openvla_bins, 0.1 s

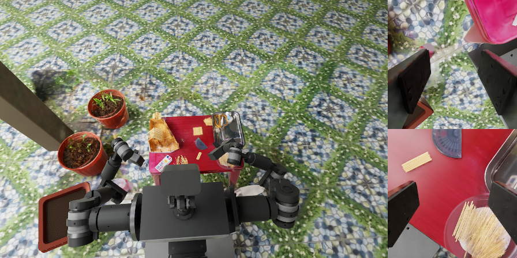R 132 138 1273, -26 19 95, 78 -54 32, 65. L -356 201 1232, 3 44 90, 89 39 -22, 44. Camera 1266, 0 -51 -86

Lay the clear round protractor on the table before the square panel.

133 131 124 128 128 128 192 128 128 128 128 128 128 130
